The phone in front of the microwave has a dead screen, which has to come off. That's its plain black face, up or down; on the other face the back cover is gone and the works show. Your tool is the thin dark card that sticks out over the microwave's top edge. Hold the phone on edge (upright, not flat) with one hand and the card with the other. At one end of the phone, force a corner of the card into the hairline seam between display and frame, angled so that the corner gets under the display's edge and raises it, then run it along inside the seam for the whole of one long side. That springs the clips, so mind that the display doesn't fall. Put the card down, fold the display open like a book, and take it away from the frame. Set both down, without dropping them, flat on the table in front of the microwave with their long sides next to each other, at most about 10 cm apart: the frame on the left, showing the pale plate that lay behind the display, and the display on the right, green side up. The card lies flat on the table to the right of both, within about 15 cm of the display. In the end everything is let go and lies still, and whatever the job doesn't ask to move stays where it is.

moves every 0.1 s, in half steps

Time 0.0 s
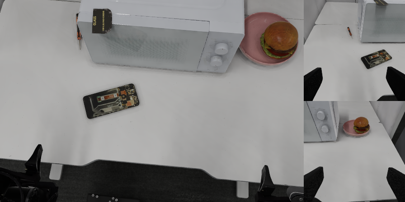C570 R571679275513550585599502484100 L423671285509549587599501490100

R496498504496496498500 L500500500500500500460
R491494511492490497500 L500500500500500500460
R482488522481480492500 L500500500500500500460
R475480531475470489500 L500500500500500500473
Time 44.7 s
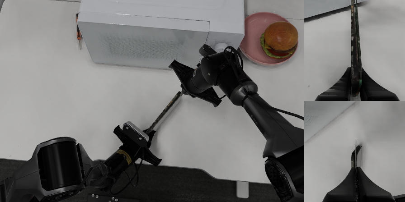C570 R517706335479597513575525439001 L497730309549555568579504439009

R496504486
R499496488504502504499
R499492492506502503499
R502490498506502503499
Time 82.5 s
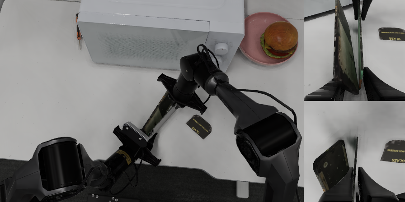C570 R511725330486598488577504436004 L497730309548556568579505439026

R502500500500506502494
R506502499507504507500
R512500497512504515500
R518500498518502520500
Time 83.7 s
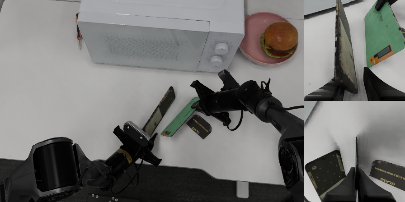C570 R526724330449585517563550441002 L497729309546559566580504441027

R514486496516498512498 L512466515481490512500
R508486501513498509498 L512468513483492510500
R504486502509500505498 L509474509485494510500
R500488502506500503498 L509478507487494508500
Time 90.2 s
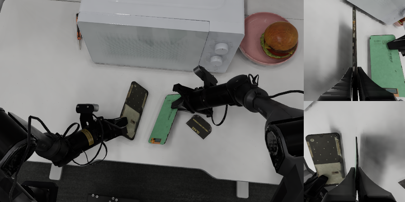C570 R510723328431572504569567471002 L476722317561561551577440480006

R488514501500490502498 L500506496
R486516502500490502498 L502508496
R488514501500492500498 L502504496
R490514501 L500504496
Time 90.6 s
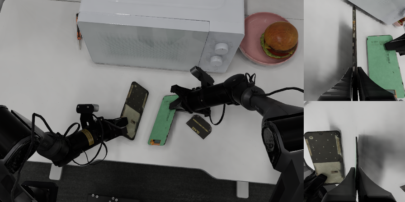C570 R508725328430572501569568475002 L476723317561560551577439480006

R494514501 L500502496
R496512502 L500502496
R498510502 L500502496
R498508504 L500502496
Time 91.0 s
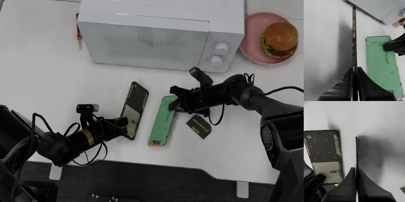C570 R508726328430572501570568476002 L476723317561560551577439480006

R498506504 L500502496
R498506504 L500502496
R498506504 L500502496
R498506504 L500502496
R498506504 L500502496
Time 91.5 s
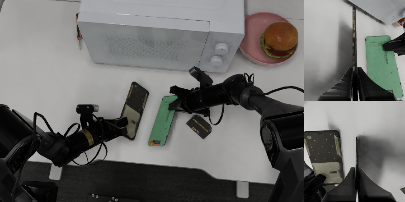C570 R508726328430572501569568476002 L476723317562560551576439480006

R498504502
R498504500
R500504500
R500504500
R500504498
R500504498
R500504498
R500504498
R500504498
R500504498
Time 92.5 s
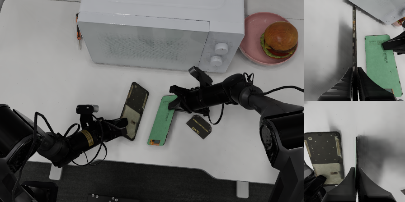C570 R508726328430572501569568476002 L476723317562560551576438480006

R500504498500500500540 L500500500500500500540
R502504500500500500540 L500500500500500500540
R502504500500500500540 L500500500500500500540
R502502500500500498540 L500500500500498500540
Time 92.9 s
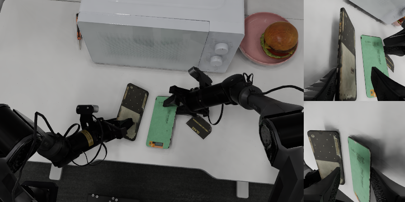C570 R507726328430572500569568476054 L476723317562560551576438480059

R504500500500500500533 L498500500500498500540
R504500500500500500517 L496498502500498500527
R516498496500500500505 L487498506500500498511
R527496493 L475496511
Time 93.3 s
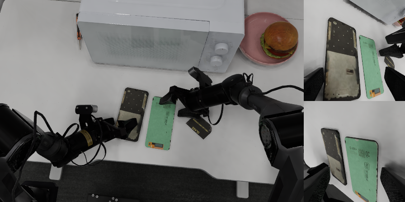C570 R507726328430572500569568476079 L475723317562560551576438480094

R539494485 L465494512
R549492484 L461494511
R544466483 L466468506
R538442479 L472442501
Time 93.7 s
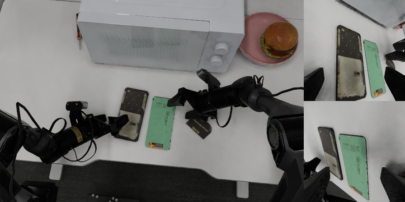C570 R514724326430571500569568475080 L469720319562558552575438479095

R528424479 L477430495
R522418479 L479432490
R518432482 L483444490494498503500
R516444484 L485456494496496502500
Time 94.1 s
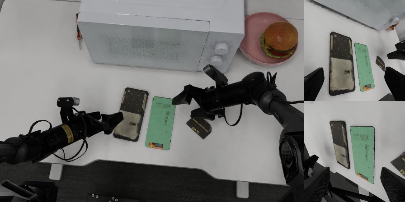C570 R516713323430571499569568476080 L466709317563558551575437478095

R513462490 L490470501
R510474497 L493478507
R508484501 L497486508
R508488503 L497490510
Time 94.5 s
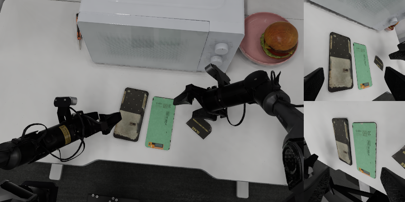C570 R517710322430571499569568476080 L466707316563559550575438479095

R508490503 L497492510
R508490503 L499492510
R506492503 L499492510
R504494504 L499492510
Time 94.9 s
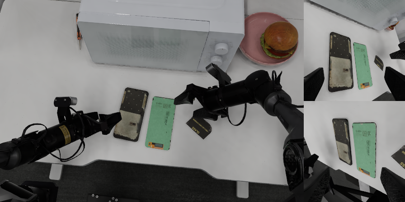C570 R517709322430571499569568476080 L466707316563559550575438479095

R504494504 L497492512
R504494502 L497492512
R504494502 L497492510
R504496502 L499492510
R504496502 L499492510
R504496502 L499492510
R504496502 L497492510
R504494502 L497492512
R504496502 L497494508
L499494508
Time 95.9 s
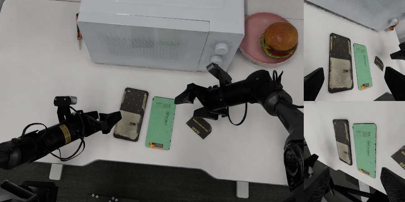C570 R518709323430571500569568476080 L465706316563559551576438479095

L499494506
L499494506
L499494506
L499496506
L499496506
L499496506
L498496504
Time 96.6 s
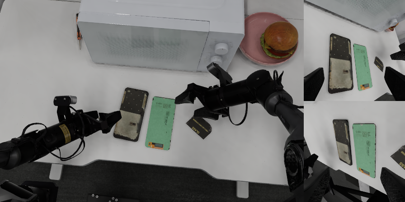C570 R518709323430571500569568476080 L465706317563559551576438479095

L498496504
L500498504
L500498504
L498498504
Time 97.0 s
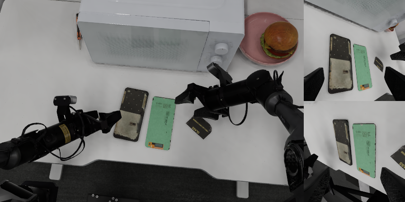C570 R518709323430571500569568476080 L465706317562559551576438479095

L498498504
L498498504
L498498504
L498498504
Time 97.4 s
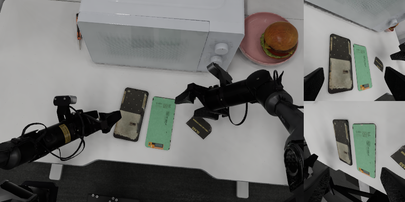C570 R518709323430571500569568476080 L465706317562559551576438479095

L498498504
L498498504
L498498504
L500498504
L500498504
L498498504
L498498504
L498498504
L500498504
L498498504
done
